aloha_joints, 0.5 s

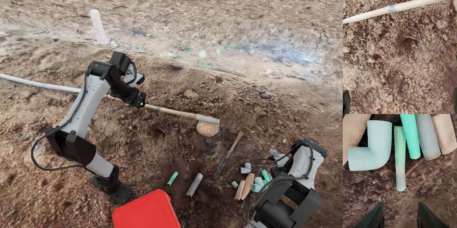R joints -12 110 93 -75 2 -47, 344 -345 481, -5 -3 -100, 58 -82 -1, 34. L joints 13 77 96 -82 5 11, 278 313 670, 45 1 -89, 2 -100 -1, 98. Camera -143 -142 1254, 56 35 -75, 53 -85 0
[0.223, 1.351, 1.679, -1.439, 0.086, 0.185, 1.00, -0.214, 1.921, 1.621, -1.307, 0.035, -0.829, 0.34]

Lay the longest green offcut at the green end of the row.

[0.223, 1.351, 1.679, -1.439, 0.086, 0.185, 1.00, -0.232, 1.927, 1.589, -1.282, 0.035, -0.847, 0.36]
